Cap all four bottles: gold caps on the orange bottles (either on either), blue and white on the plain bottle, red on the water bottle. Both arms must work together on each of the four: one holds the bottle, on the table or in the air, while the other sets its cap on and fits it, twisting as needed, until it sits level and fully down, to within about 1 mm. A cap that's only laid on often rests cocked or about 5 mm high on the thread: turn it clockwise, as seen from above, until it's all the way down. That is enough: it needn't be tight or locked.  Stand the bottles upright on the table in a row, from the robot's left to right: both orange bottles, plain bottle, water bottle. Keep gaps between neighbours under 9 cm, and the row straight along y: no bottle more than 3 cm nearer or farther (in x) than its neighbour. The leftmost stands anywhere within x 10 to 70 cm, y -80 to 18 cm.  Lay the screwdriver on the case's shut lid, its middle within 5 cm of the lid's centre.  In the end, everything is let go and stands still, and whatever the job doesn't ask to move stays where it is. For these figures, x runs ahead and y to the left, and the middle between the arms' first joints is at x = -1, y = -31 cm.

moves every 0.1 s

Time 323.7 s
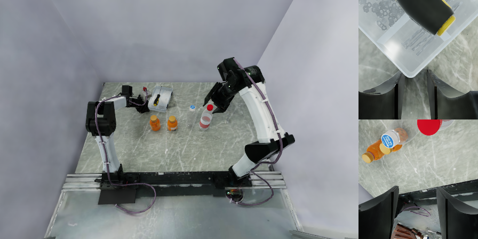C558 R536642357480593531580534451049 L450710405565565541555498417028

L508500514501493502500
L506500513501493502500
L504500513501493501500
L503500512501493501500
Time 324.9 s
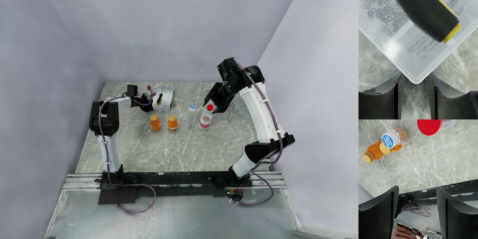C558 R536642357480593531580534451049 L455710407562565544560497420029

L496500509501496502500
L495500509501496502500
L495500509501496502500
L495500509501496502500
L495500509501496502500
L495500509501496502500
L495500508501496502500
L495500506501497501500
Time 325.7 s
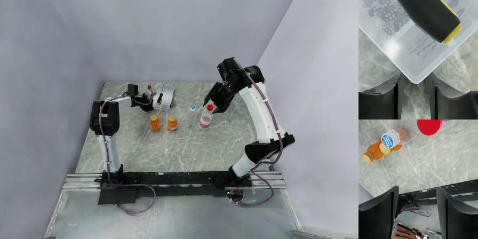C558 R536642357480593531580534451049 L456710408561565545561497421029

L495500505
L495500505
L495500505
L495500504
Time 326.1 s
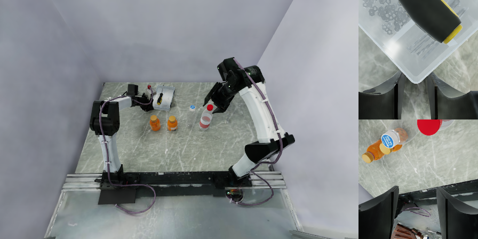C558 R536642357480593531580534451049 L456710409561565545561497421029

L495500504
L495500504
L495500504
L495500504
L495500504
L495500504
L495500504
L495500503
L496500503
L497500502
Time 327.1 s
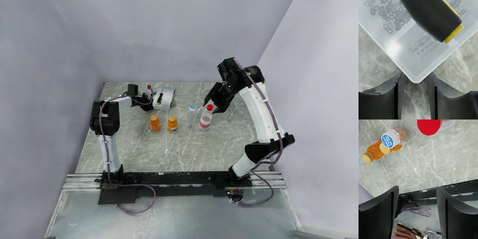C558 R536642357480593531580534451049 L455710409561565546562498421029

L498500501
L498500501
L498500501
L496498499
L494497497
L489492493500500501510
L485488489500500501510
